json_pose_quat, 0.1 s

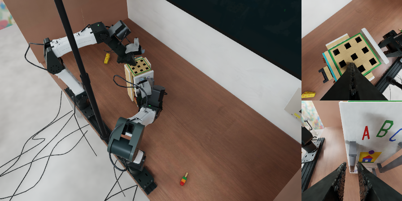R 245 13 182, 20 90 -40, 98 -22 -1, 24. L 294 116 286, 41 -40 -82, -70 -71 0, 0. Camera -168 -549 1070, 38 44 -81, 76 -65 0
{"right": {"position": [0.245, 0.013, 0.182], "rotation": [0.344, -0.654, -0.521, -0.427], "gripper": 0.024}, "left": {"position": [0.294, 0.116, 0.286], "rotation": [0.111, 0.883, -0.361, 0.278], "gripper": 0.000}}

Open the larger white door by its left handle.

{"right": {"position": [0.249, 0.016, 0.182], "rotation": [0.343, -0.653, -0.519, -0.432]}, "left": {"position": [0.289, 0.124, 0.258], "rotation": [0.101, 0.901, -0.356, 0.229]}}
